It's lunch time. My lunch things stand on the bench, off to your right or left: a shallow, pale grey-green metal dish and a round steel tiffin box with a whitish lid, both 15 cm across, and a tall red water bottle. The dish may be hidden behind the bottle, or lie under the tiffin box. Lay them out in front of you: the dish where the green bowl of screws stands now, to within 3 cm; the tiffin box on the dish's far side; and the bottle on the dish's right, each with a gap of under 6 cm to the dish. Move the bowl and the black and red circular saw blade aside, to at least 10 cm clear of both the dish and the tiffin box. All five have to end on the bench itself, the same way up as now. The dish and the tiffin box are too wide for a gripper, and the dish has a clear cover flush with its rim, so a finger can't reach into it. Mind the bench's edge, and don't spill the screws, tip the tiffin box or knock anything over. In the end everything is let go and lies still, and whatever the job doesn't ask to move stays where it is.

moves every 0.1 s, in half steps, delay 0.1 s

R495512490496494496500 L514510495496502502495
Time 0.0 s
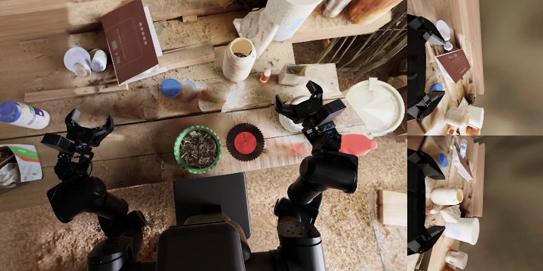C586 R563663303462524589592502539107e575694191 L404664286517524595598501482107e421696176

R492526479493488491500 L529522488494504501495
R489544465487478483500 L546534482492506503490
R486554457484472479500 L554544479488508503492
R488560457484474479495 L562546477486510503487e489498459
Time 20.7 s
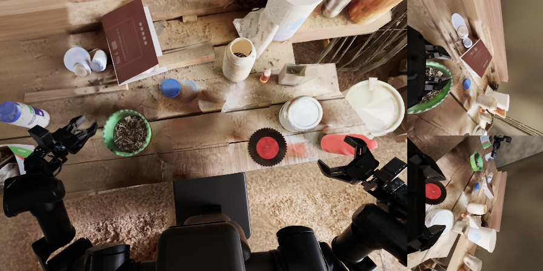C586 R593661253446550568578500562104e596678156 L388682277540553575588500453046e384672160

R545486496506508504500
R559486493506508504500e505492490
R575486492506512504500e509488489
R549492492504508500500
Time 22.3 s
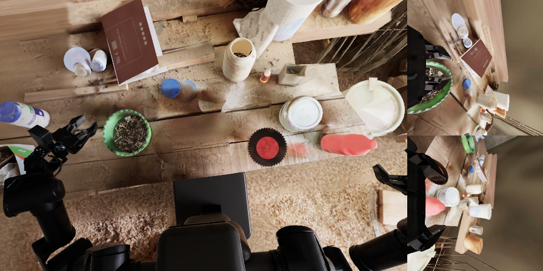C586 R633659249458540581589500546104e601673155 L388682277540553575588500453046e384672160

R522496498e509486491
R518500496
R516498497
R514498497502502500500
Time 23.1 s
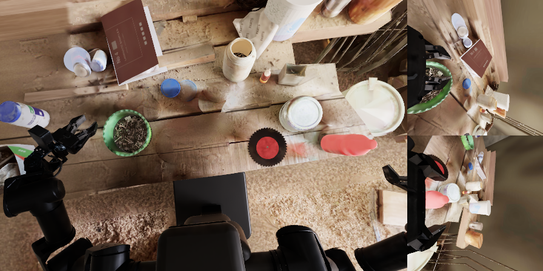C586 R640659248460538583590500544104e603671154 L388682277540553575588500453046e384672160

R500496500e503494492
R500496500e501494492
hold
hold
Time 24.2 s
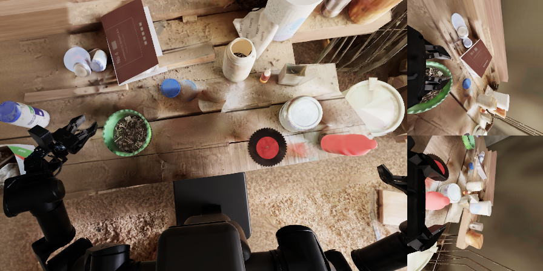C586 R637665248460538583590499544104e599673152 L388682277540553575588500453046e384672160

R481568514
R485568517
R486570519
R487564517
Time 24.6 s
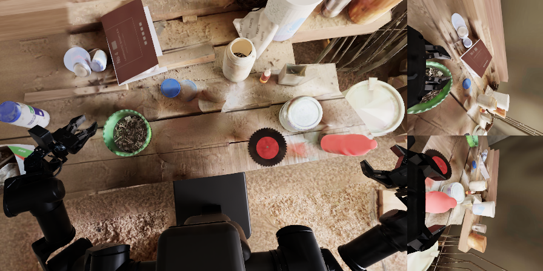C586 R635676251460538583590499544104e595677152 L388682277540553575588500453046e384672160

R487558517
R488550519
R488544517
R491528511
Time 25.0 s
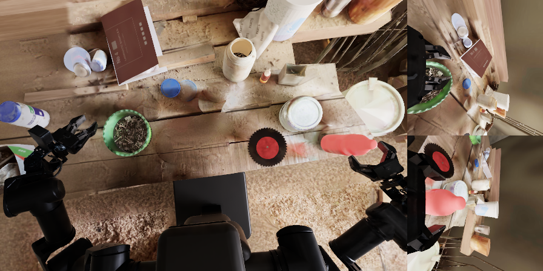C586 R633688255460538583590499544104e591680153 L388682277540553575588500453046e384672160

R493524509
R495522512
R493522511
R493518509
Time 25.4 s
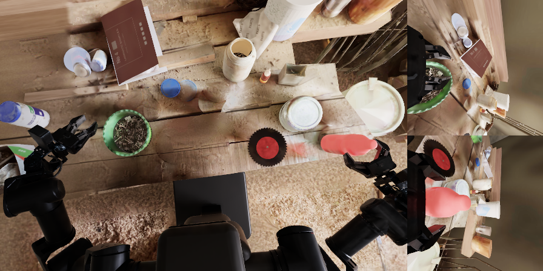C586 R632692257460538583590499544104e590681154 L388682277540553575588500453046e384672160

R493516507
R496514506e500498496
R496514506e501496494
R496518504
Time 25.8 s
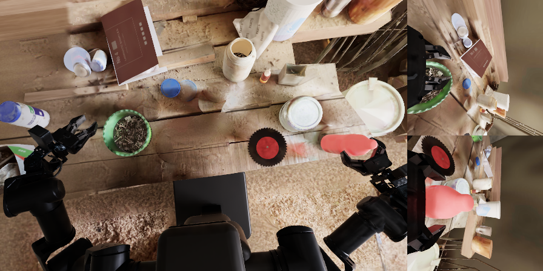C586 R631695258460538584590499544104e590681155 L388682277540553575588500453046e384672160

R496510504
R498504502
hold
hold
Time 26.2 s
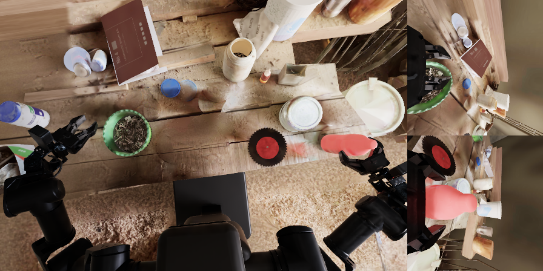C586 R631696258460538583590500544104e590681154 L388682277540553575588500453046e384672160

R498500502500502502460
R498500502500502502460
R498500502500500500460
R498500500500500500460
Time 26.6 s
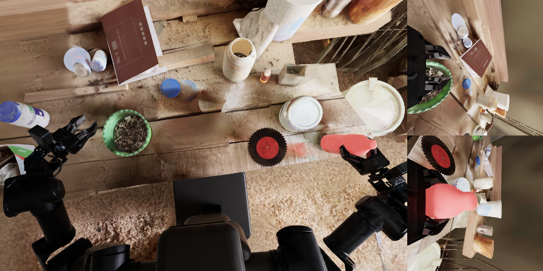C586 R631696258461538584590500543072e590681154 L388682277540553575588500453046e384672160

R496500500500498500460
R496502500500498500460
R496500500500500502460
R498492500
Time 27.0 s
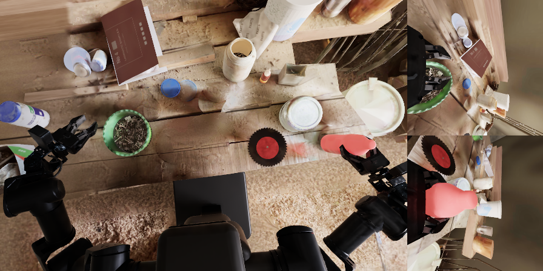C586 R631696258460538584590500543072e590681154 L388682277540553575588500453046e384672160

R498484500
R496468500
R498454502
R498464504
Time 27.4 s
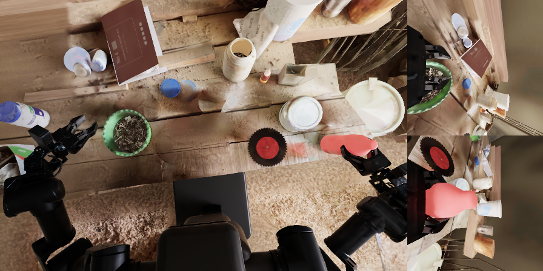C586 R631692258460538583591502542072e591681154 L388682277540553575588500453046e384672160

R498482502
R498492502
R498492502
R498492502
R498492502
R498492502
R500494502
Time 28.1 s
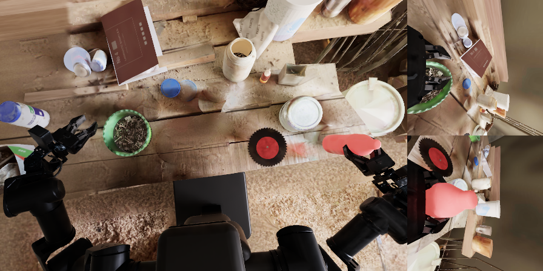C586 R631691258460538584591501543072e591680154 L388682277540553575588500453046e384672160

R500496502
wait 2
R474498498502494498490
R448498498502490498490
R428502494500488500490
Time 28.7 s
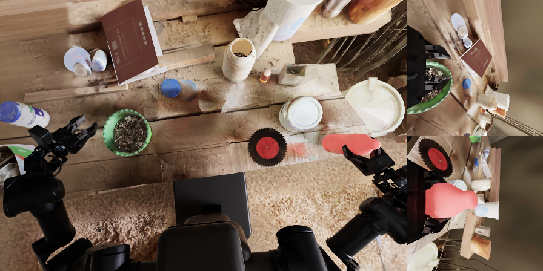C586 R628690258459538583589499545072e590680153 L388682277540553575588500453046e384672160

R422504491498490502490
R422504491498490502490
R448504494500492502490
R448506494500492500490e492488473
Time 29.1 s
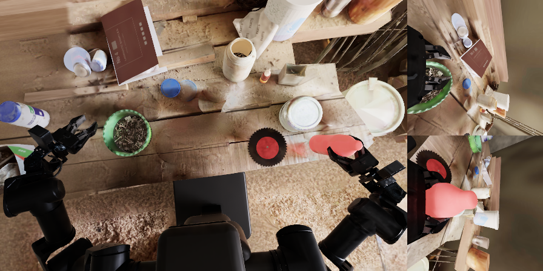C586 R614689257452538580586500551072e586681149 L388682277540553575588500453046e384672160

R434506492500490500490e493484467
R421506489498486500490
R449506492498492500490
R448504494498492500490
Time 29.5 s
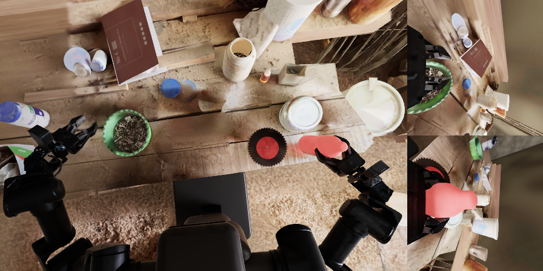C586 R601689256446537576581499558072e584678144 L388682277540553575588500453046e384672160

R436506493498492502490e496482472
R422504493500488502490e499476468
R449508492498490500490
R448504494498492500490
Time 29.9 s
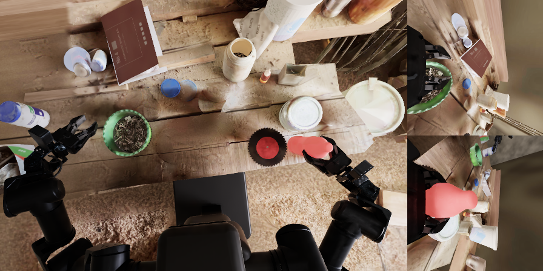C586 R589690255441537572578500563072e583676140 L388682277540553575588500453046e384672160

R436502493498490500490
R420502491500488502490e506474474
R448504494500492500490e516470477
R447508489498490500490
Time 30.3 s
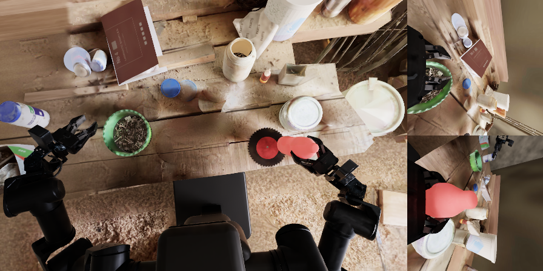C586 R578689255438537569574500567072e583674137 L388682277540553575588500453046e384672160

R436504493498490500490
R418500491500488502490e511480489
R446502493500492500490e519476490
R447506489498490500490
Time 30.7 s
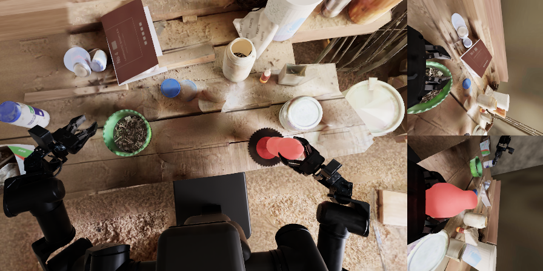C586 R567690254434537565570500572072e585671135 L388682277540553575588500453046e384672160

R436504493498490500490
R418500491498486502490
R446500493500490500490e520486502
R446500493500490500490e524486504
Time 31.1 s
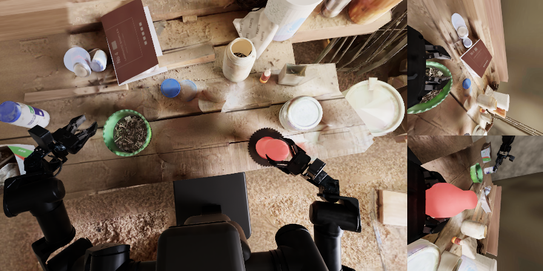C586 R555690253429538560564500576072e587669135 L388682277540553575588500453046e384672160

R434504492498490500490
R418500491500486502490
R446498493502490502490
R446498495500492500490
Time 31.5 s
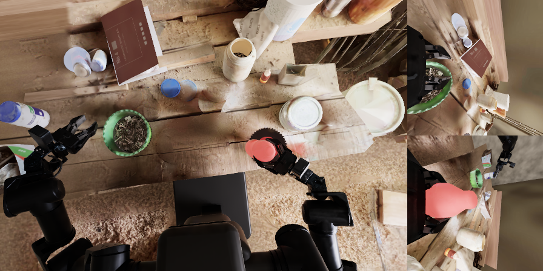C586 R542690251425538554558500581072e591668137 L388682277540553575588500453046e384672160

R434498496500490500490
R418494493502486502490
R446496495502492502490
R448498496500492502490
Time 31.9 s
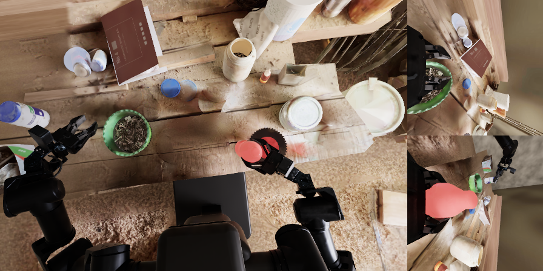C586 R530690250421538549553501585072e593670141 L388682277540553575588500453046e384672160

R446500497500492500490e520508530
R442496495502490500490e521508532
R452498494502490500490
R464498497502494502490
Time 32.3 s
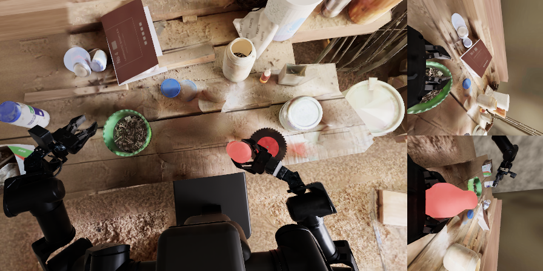C586 R521691250419539545549500587072e596671146 L388682277540553575588500453046e384672160

R478506498
R488514499
R492518499
R492516499500498500490
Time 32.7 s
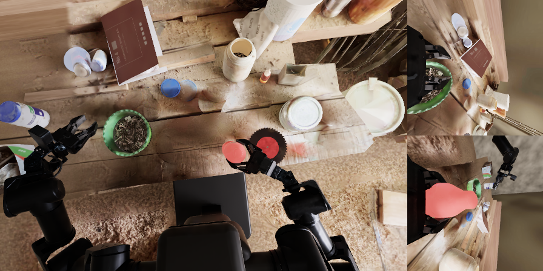C586 R518693250419538544548500588072e596672147 L388682277540553575588500453046e384672160

R492514499e507498509
R492512499
R492512499
R494510499
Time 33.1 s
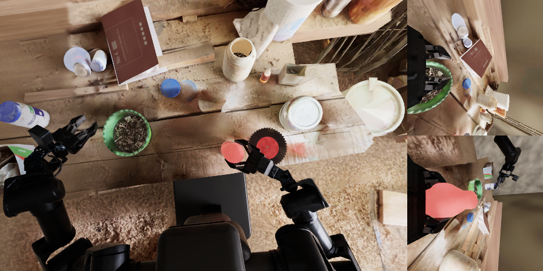C586 R517696249418538543547500588072e597672148 L388682277540553575588500453046e384672160

R496504500
hold
hold
hold
R500502500500500500535
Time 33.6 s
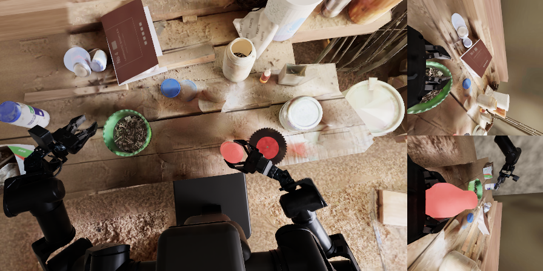C586 R516696249418538543547500588072e597672148 L388682277540553575588500453046e384672160

R500502500498500500535
R500502500498500500531
R502502500500500500512
hold
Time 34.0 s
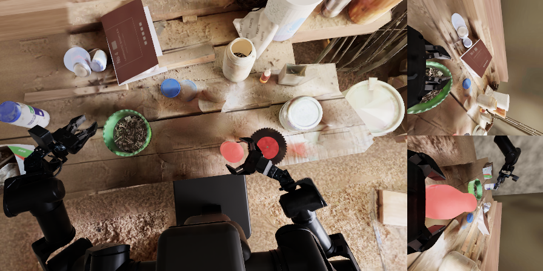C586 R516695250418537543547500589107e597672148 L388682277540553575588500453046e384672160

R502506500
R502508498
R502506498
R515504491
R529502484
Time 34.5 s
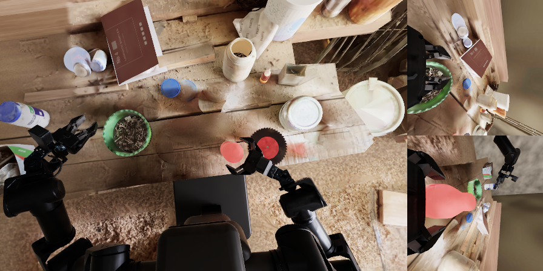C586 R516695249418537543546499589107e597672148 L388682277540553575588500453046e384672160

R550506474
R565508465
R569516464494502497500
R573518468494504497500
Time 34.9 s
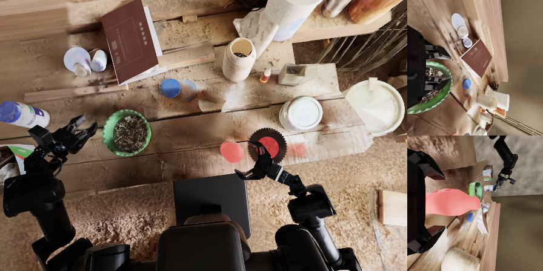C586 R525694245417536543545499589107e597665140 L388682277540553575588500453046e384672160

R577514472496504498500
R580516475496504496500
R552514484496504496500
R550514504494506496500
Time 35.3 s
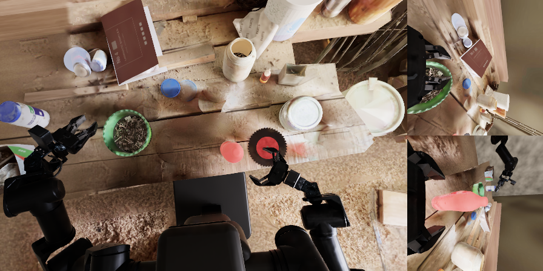C586 R538695240418537543546499589107e596658133 L388682277540553575588500453046e384672160

R561510517494506497500
R576514525494508496500
R547510516498504496500
R544510522499504494494
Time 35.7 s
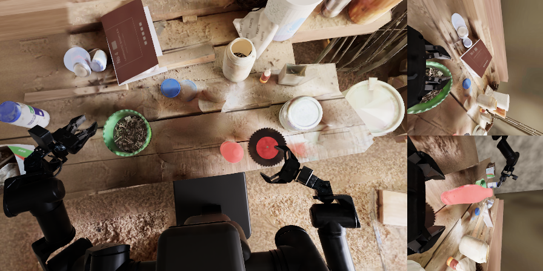C586 R550697243420540545549500587107e598658134 L388682277540553575588500453046e384672160

R556510531497506494494
R569512540495508494495
R544508526496504496500
R544508526496504496500
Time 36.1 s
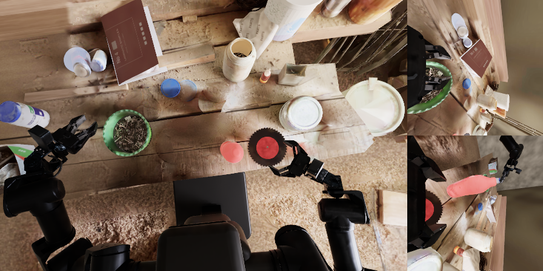C586 R559698248423543547552500585101e600659138 L388682277540553575588500453046e384672160

R556510531496506496500
R569510540497508494500
R544506526496506496500
R544506526496506496500
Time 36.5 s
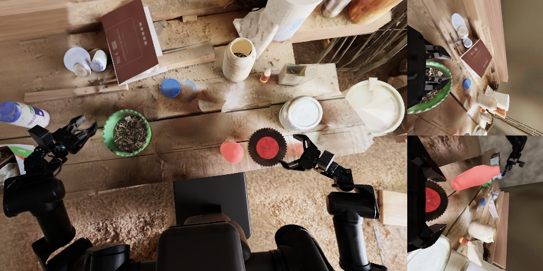C586 R569699254426546549555500583101e604660143 L388682277540553575588500453046e384672160

R556510531496506496500
R569510540495508494500
R544506526496506496500
R544506526498504496500e508510525
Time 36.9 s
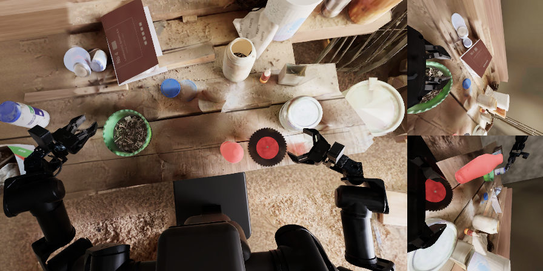C586 R580700261430550551559500581101e607661149 L388682277540553575588500453046e384672160

R556512531496506496500e511510531
R567510542495508494500
R542506526496506496500
R544504526496506496500
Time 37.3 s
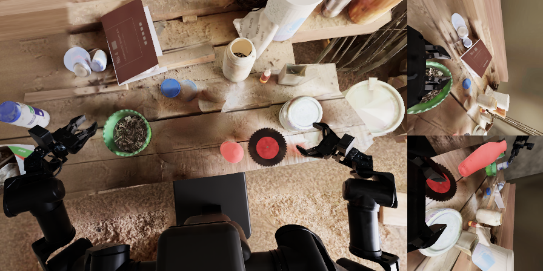C586 R589702267433553552561500579101e610662155 L388682277540553575588500453046e384672160

R556510531494506496500
R563510536496506496500
R542508524498504498500
R534506519498504498500
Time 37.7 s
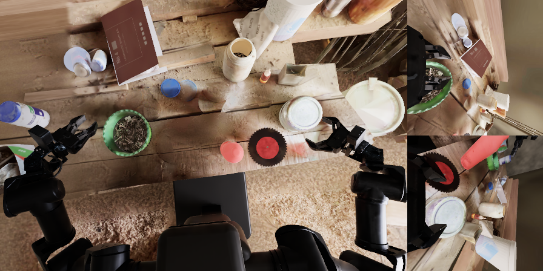C586 R599703273436556553564500577101e613661161 L388682277540553575588500453046e384672160

R533506519
R533506519
R527508514
R521506510496502498500
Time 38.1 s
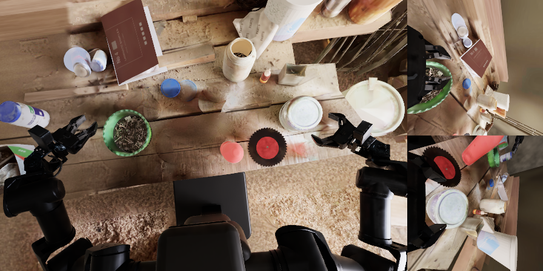C586 R605703276437556554565499576101e615661165 L388682277540553575588500453046e384672160

R517506508
R515504507
R515506507
R515506507e499508512
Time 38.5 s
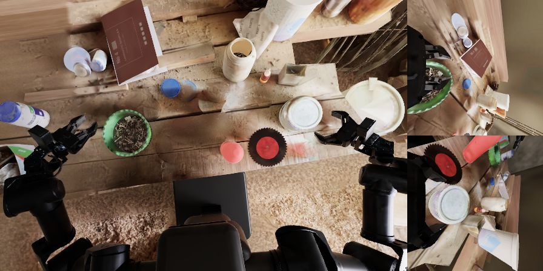C586 R608704278438557554565500576101e616660167 L388682277540553575588500453046e384672160

R516506505e497508510
R510504505
R504506500
R502504498
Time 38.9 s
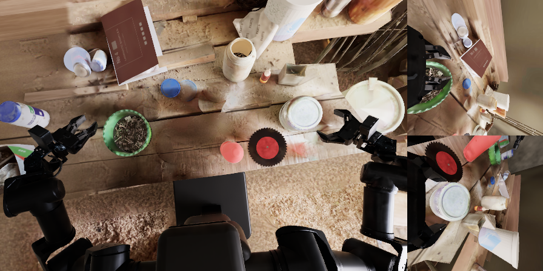C586 R609704279438557554565500576101e616661169 L388682277540553575588500453046e384672160

R502504496
R502504496
R502504498
R502504498
R502506496
R502504496
R502504498
R502504498
R502504496
R502504496
R502506496
R497522492
R489540487
R491566487
R499578492
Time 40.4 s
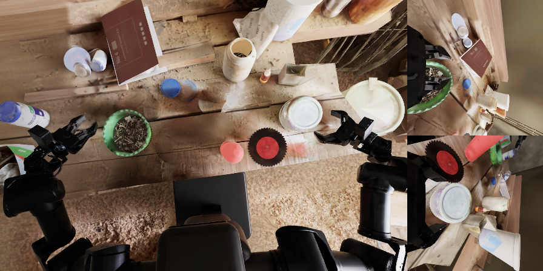C586 R608710278438557553565499576101e615663169 L388682277540553575588500453046e384672160

R502554496
R500552498
R502564500
R500554496
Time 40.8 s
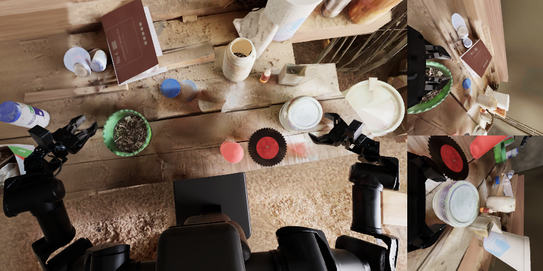C586 R608722278438558553565499576101e613666171 L388682277540553575588500453046e384672160

R500552498
R502564500
R500554496
R490534505
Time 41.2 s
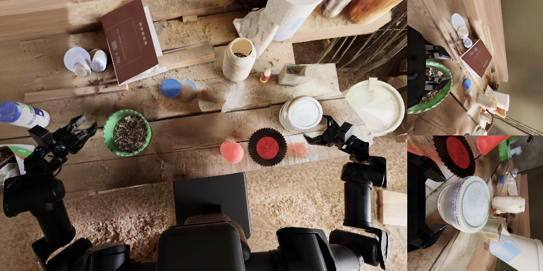C586 R608730277438558553565500576101e611670174 L388682277540553575588500453046e384672160

R481528514
R468524519
R462510523
R454502524500498500500
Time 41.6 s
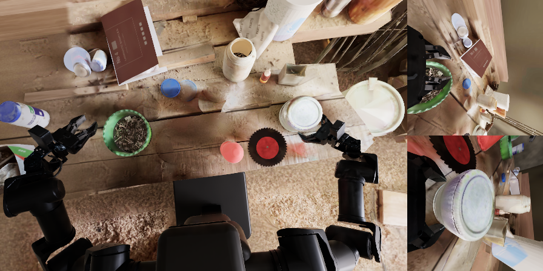C586 R603735281439558554566500575101e609672177 L388682277540553575588500453046e384672160

R446502525500494502500
R450506526498480502500
R458506526498466500500
R463506529498462500500
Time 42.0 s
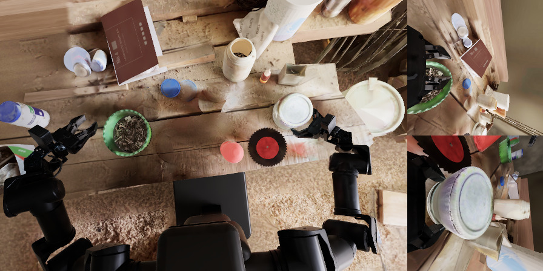C586 R593734286431557545554499584102e607674185 L388682277540553575588500453046e384672160

R461504533498462500500
R453504534500462500500
R447502536500462500500
R439500535500462502500
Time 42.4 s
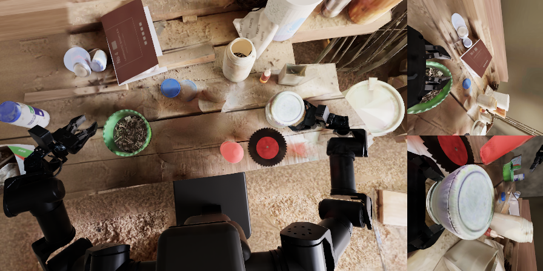C586 R585735291422558524529499596102e603674202 L388682277540553575588500453046e384672160

R433500532500462502500
R427500528500464502500
R424498524500464502500
R420498515498472502500
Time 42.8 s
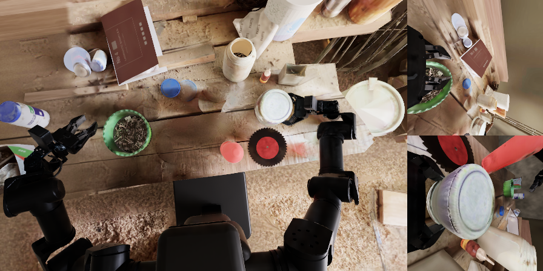C586 R573735295418558502501499600102e595674218 L388682277540553575588500453046e384672160

R419498509498482502500
R422500497500492504500
R423504487
R423510479498498504500
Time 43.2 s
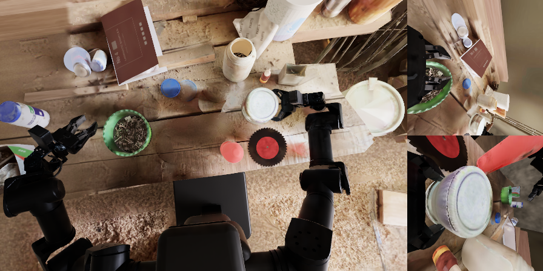C586 R560733297418557496495499600102e590675222 L388682277540553575588500453046e384672160

R424512475496498504500e503516470
R424510477496498504500e502514476
R428514474496496502500
R428512478
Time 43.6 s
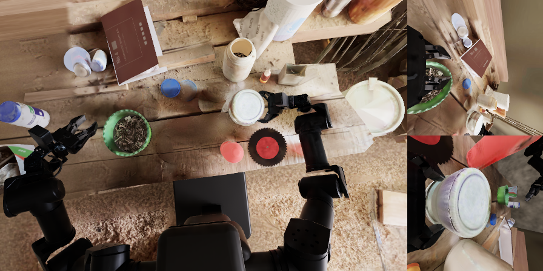C586 R544733295416554496494499600102e590679216 L388682277540553575588500453046e384672160

R421512479496500504500
R422510477
R422510477496498504500
R422512477
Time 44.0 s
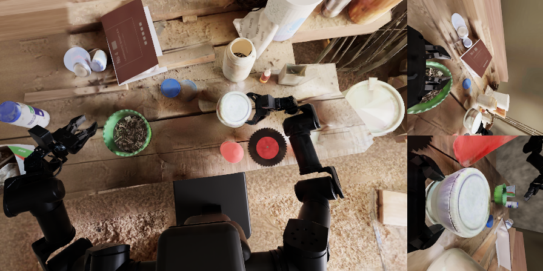C586 R530733293415552496495499600102e588682214 L388682277540553575588500453046e384672160

R422510477498498504500
R422510477497500506500
R424512477496500504500
R430512478496498504500
